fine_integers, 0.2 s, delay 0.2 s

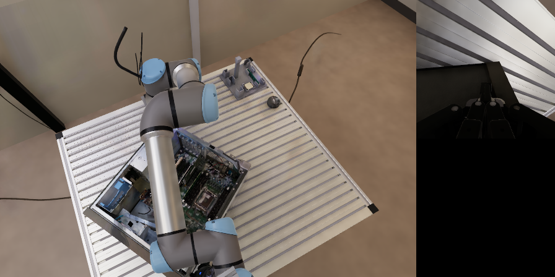R 785 -210 84, -22 -32 -92, 49 -85 18, 0. Camera 769 -145 997, -41 22 -89, 48 88 0
78539,-21006,8351,27644,6959,-4238,0

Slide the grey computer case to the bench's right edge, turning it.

75384,-26153,8677,27938,5661,-4547,18
